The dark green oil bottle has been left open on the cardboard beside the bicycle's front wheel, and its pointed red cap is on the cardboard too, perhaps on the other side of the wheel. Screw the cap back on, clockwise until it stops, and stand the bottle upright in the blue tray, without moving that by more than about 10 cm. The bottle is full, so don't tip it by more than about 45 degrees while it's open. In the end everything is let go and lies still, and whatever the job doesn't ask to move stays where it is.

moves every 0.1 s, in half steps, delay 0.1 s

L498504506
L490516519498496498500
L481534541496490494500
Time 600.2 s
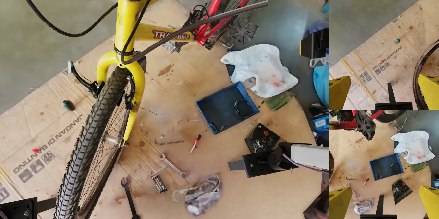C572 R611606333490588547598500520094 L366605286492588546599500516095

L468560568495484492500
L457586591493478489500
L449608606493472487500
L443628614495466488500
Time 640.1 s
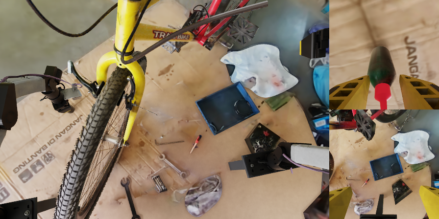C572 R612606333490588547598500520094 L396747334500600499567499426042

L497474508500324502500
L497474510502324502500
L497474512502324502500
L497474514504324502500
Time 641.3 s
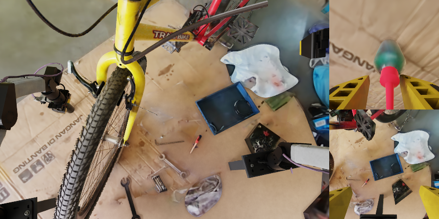C572 R612606333490588547598500520094 L395747333502600495496505600042

L489474515502418506500
L489474511502456504500
L489474511502476504500
L489474511502486504500
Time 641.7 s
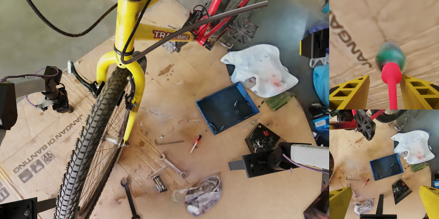C572 R612606333490588547598500520094 L395747333502600496465505593042

L489474509502490504500
L489474509502494504500
L489476509
L493480511
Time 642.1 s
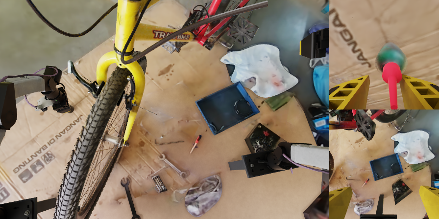C572 R612606333490588547598500520094 L394745333501600495460505592042

L497486510
L502494506
L504500502
hold
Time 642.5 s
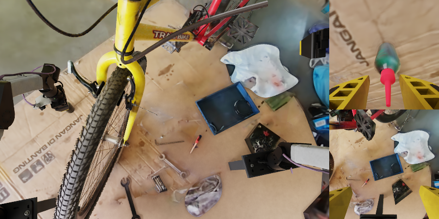C572 R612606333490588547598500520094 L393743334500600496460504591042

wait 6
L498504504
L493506507
L493506507
L494506504
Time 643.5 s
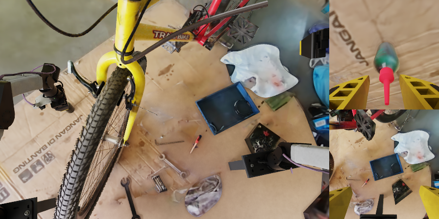C572 R612606333490588547598500520094 L393742336500600498461502592042

L494512494
L495514490
L493514489
L495514490
L495514492
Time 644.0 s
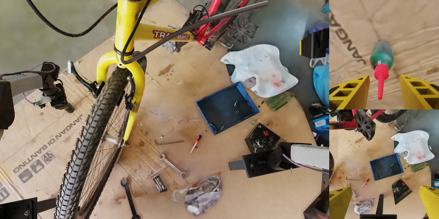C572 R612606333490588547598500520094 L393742336500600498461502592042

L497514490
L499514492
L501514490
L501514490
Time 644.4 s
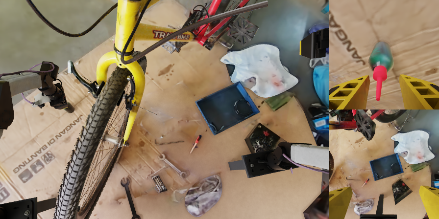C572 R612606333490588547598500520094 L392743336500600498460502592042

L501510490
L502504496
L502500498
hold
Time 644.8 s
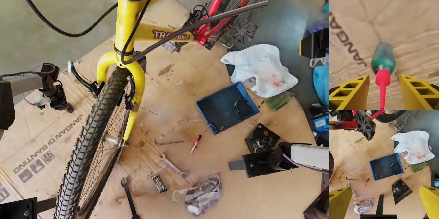C572 R612606333490588547598500520094 L392744335500600497460503592042

L500500498
L498500496
L498500496
L498500496
L498500496500500500470
L498500496500500500470
L498498498502500500484
L500498500500500500493
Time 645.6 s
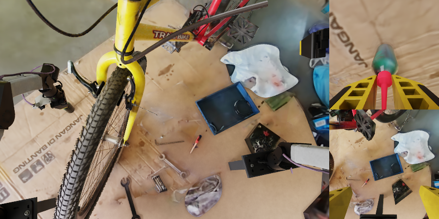C572 R612606333490588547598500520094 L392744334500600497460503592019

L500498500500500500493
L500498500500500500493
L500504496
L499508492498500500490
L499512488496500500490
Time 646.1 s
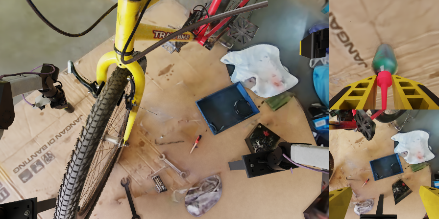C572 R612606333490588547598500520094 L392744334500600497460503592019

L499518484
L500522480494500502490
L500526478494500502490
L500526478494500502490
L500524478494500502490
L500524478494544502490
L500526478494590500490
L500526478494626500490
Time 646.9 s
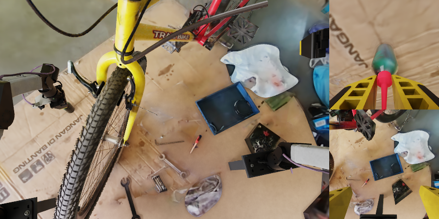C572 R612606333490588547598500520094 L392744335500600497474503597019

L500526478494646500490
L500524480494656500490
L500526478494662500490
L500526480494664500490
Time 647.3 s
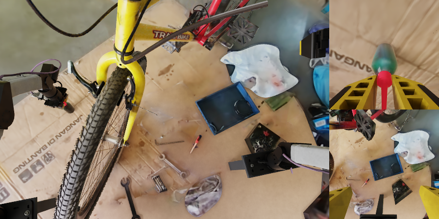C572 R612606333490588547598500520094 L392744335500600497542503590019

L499526484496664498490
L499526486496666498490
L499526488498666498490
L501526490498666498490
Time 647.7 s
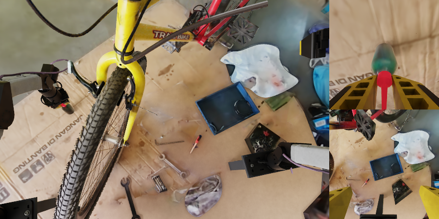C572 R612606333490588547598500520094 L393744335499600496594502535019

L501526492498666496490
L505526492498622496490
L506526494500578496490
L510526495500542496490
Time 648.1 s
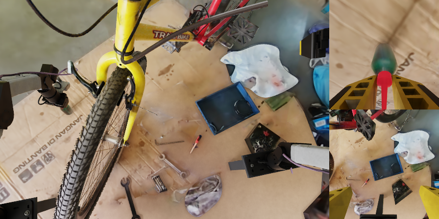C572 R612606333490588547598500520094 L392744334498600496596501473019

L511526493500522498490
L513526493500514496490
L513526493498508496490
L511526491
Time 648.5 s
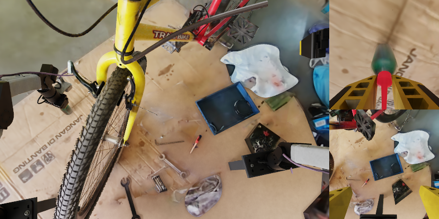C572 R612606333490588547598500520094 L392744334498600497593501465019

L509524491
L509524491
L509524491
L509524491
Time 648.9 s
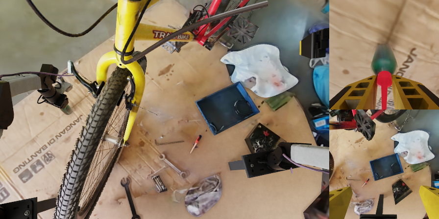C572 R612606333490588547598500520094 L392744334498600497593501463019

L509524491
L509524491
L507524485
L504526480
L500526476
L502526476498538496490
L506526478496576496490
L508526479496608496490
L508526479494624496490
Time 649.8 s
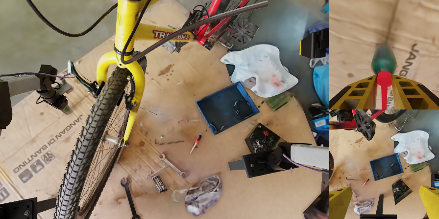C572 R612606333490588547598500520094 L391744334498600498581500441019

L508526479494594496490
L510526477494560496490
L512526475494532496490
L514526475492516495490
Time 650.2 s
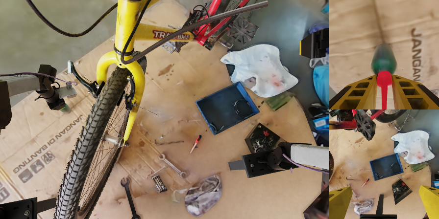C572 R612606333490588547598500520094 L391744334498600499554501416019

L514526473492508495490
L514526473492504495490
L514526473492502495490
L514526473492502495490
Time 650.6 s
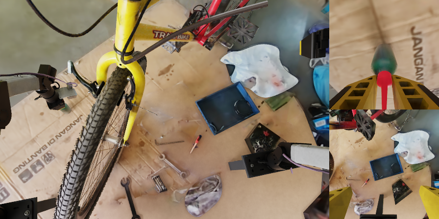C572 R612606333490588547598500520094 L391744334498600500551501414019

L514526473492500495490
L514526473492500495490
L514526473492500495490
L514526473492500495490
L514526473492500495490
L507514485496500496490
L502502498498500496490
L502502498498500494540
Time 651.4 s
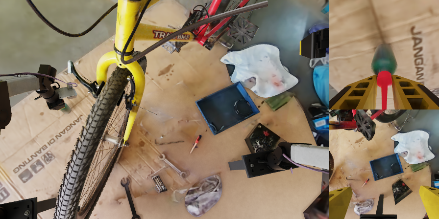C572 R612606333490588547598500520094 L391744334498600500550501413019

L504502496498500494540
L506502498498498496530
L504494504500496498505
L503490508
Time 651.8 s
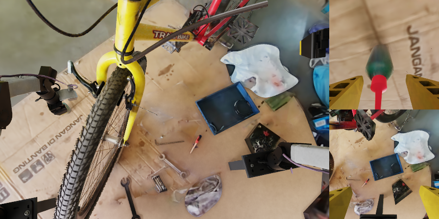C572 R612606333490588547598500520094 L392746332500600498549498413062

L503488510
L501488510
L501488510
L503488510511498487500
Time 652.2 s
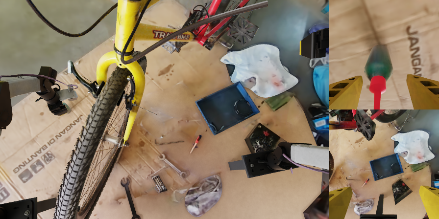C572 R612606333490588547598500520094 L392746332500600498549498413062

L503488512518498473500
L503488514525498462500
L504480522532500456500
L508480527534502455500
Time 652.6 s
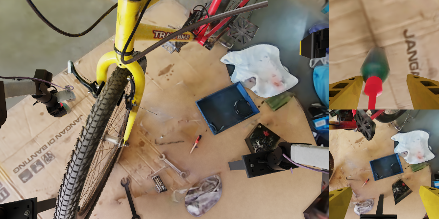C572 R612606333490588547598500520094 L391747331514599504552496415062

L516478529536504453500
L520476532538506453500
L522474530538506451500
L522470530540506451500
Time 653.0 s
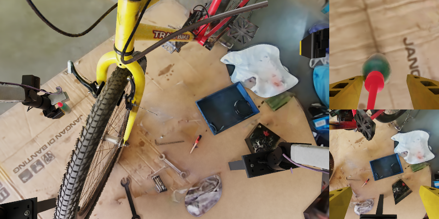C572 R612606333490588547598500520094 L391747331535592517554495416062

L524470530540508451500
L522474528542508451500
L520478526542506451500
L517488515540506451500
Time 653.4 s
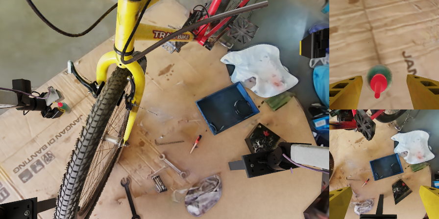C572 R612606333490588547598500520094 L392744334554578531553497415062

L518494505536506451500
L518492503536506449500
L517486509538506449500
L513480515533504465500
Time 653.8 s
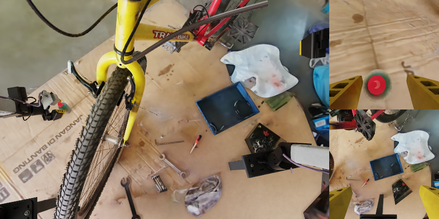C572 R612606333490588547598500520094 L393746332570559540553495415062

L509476517524504478500
L509476515517504487500
L507482513515504493500
L503486512512504495500
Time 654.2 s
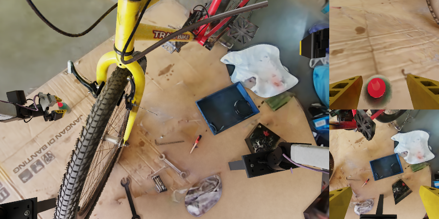C572 R612606333490588547598500520094 L394744333575550543552496415062

L503490510510502497500
L501492508508502499500
L502496504
hold
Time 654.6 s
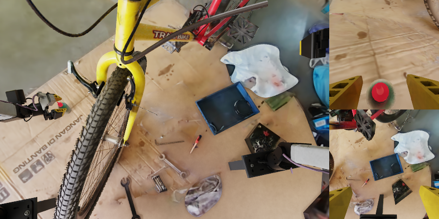C572 R612606333490588547598500520094 L394742335576547545551499414062

hold
L500504498
L500504496
L500504496
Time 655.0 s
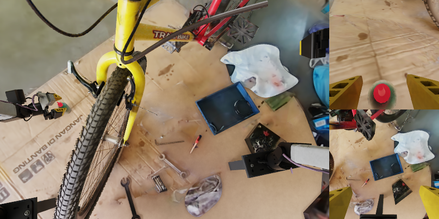C572 R612606333490588547598500520094 L394743335576547545551499414062

L500504498
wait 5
L494498502
L488498501
L484498501
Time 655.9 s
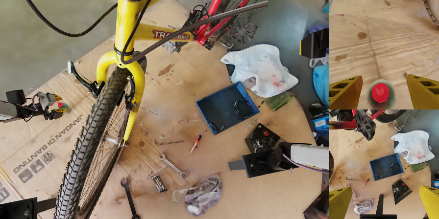C572 R612606333490588547598500520094 L394743335576547545551499414062

L486498501
L488498499
L494500498
L496500498
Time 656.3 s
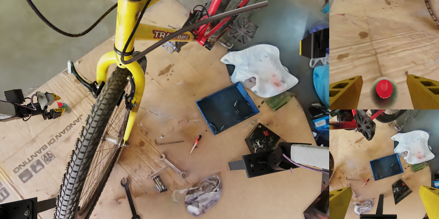C572 R612606333490588547598500520094 L393743335576547545551499414062

L496498500
L496498500
L496498500
hold
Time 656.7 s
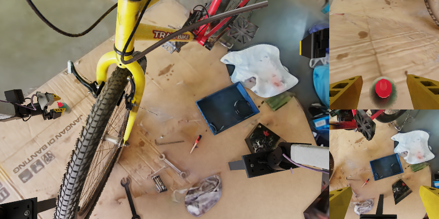C572 R612606333490588547598500520094 L392743335576547545551499414062

hold
hold
hold
hold
L500498502500500498460
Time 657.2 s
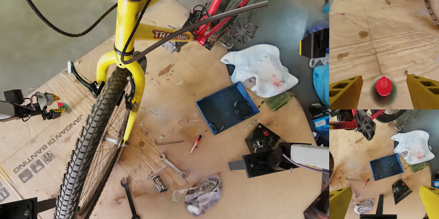C572 R612606333490588547598500520094 L392743335576547545551499414062

L500498502500500500460
L500500500500500500468
L500502498500500500489
L500502498500500500492
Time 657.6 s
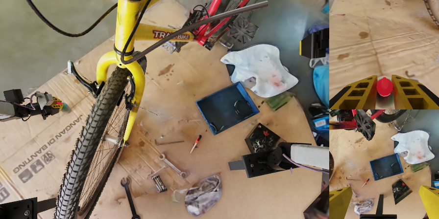C572 R612606333490588547598500520094 L392742335576547545551499414019

L500502498500500500493
L500500498500500500493
L500490498
L500478498
L500450498
L500422502
L497424512
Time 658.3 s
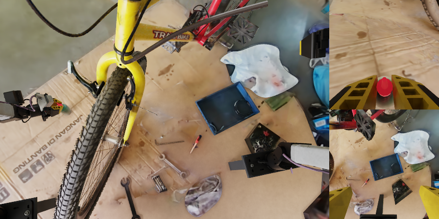C572 R612606333490588547598500520094 L393742330577547543551494414019

L491430533508500505490
L489448537512500505490
L494464526508500503490
L494470522506500502490
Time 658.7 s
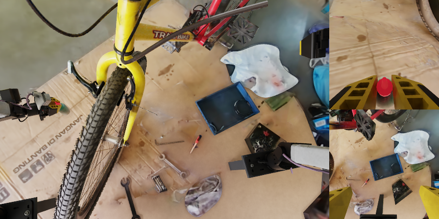C572 R612606333490588547598500520094 L393736332577547543551495414019

L494470522506500502490
L494470522506500502490
L494472520506500502490
L497482514
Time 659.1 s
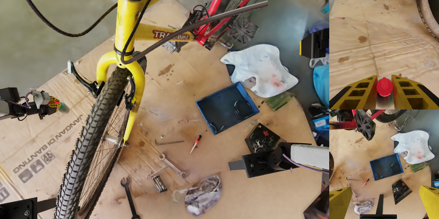C572 R612606333490588547598500520094 L392733334577547544551497414019

L500496504
L502506496
L502508494
L502508494
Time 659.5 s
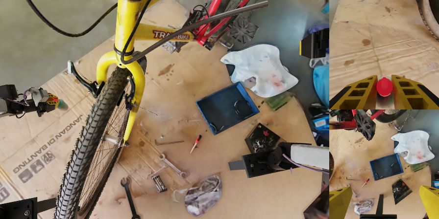C572 R612606333490588547598500520094 L392732335576547545551499414019

L502508496
L502508496
L502508496
L500506496
L500506496
L500506496
R483508485502494502500 L505480482
R468514471504486506500 L511454467500502500490
R453520458505480508500 L513428457
R459508467507484509500 L503422486508502503490
R454504468509482511500 L500410500514504505490
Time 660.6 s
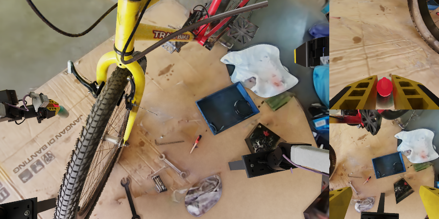C572 R607609327485588546596502526094 L395727326578548541551492414019

R452506470509480511500 L502410494514504505490
R445514461509476513500 L510408471508506503490
R456508470507480511500 L508428477506504502490
R456504470509480511500 L510428477506504502490
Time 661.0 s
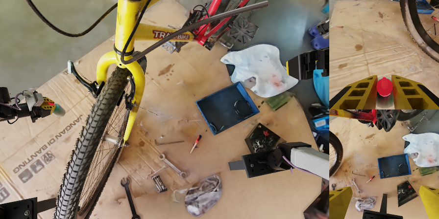C572 R600611321477586546593505536094 L395715324577548542549496413019

R454506470509480511500 L512424473506504502490
R447512462507476513500 L515414461504506500490
R460506469507482511500 L510428475506504500490
R462502471507482513500 L510426477506504500490
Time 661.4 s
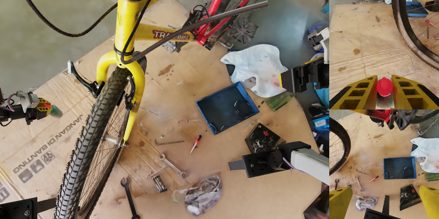C572 R594613315470583546588507546094 L397704319578548541548497413019

R460506471507482513500 L515426469504506500490
R453510462507478513500 L519418457502506498490
R462506469505482512500 L515430469504504500490
R464502471505482512500 L517428469504504498490
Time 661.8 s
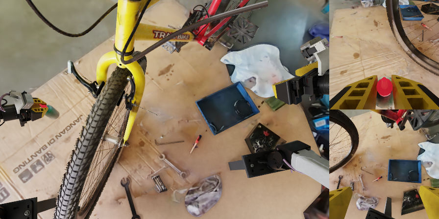C572 R589615309462581545583508555094 L398693314578548541547498412019

R462504471505482512500 L519426465502506498490
R457510464505478512500 L524418456500506498490
R466506471505482512500 L521430468500506498490
R468502473505484512500 L523430466500506498490
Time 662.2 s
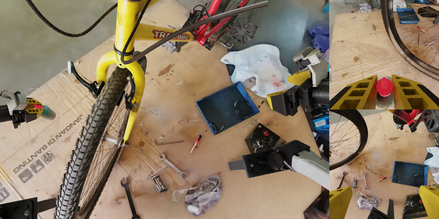C572 R584616304454578543576510564094 L400682310578548541546500411019

R466502471505482512500 L523432462498506498490
R461506465505478512500 L528422450498506496490
R470506474503484510500 L523434462498506498490
R472504474505484512500 L523434462498506498490
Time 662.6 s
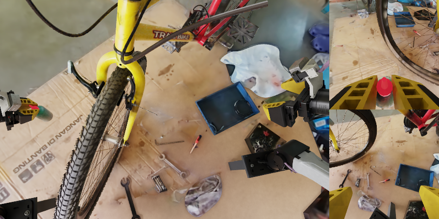C572 R580617298447575540569511571094 L403671305578548540545501411019

R470502474505482512500 L525434458496506496490
R465504465505478514500 L528424452496506496490
R470500474503482512500 L523436460498506496490
R472500476503482512500 L525436460498506496490
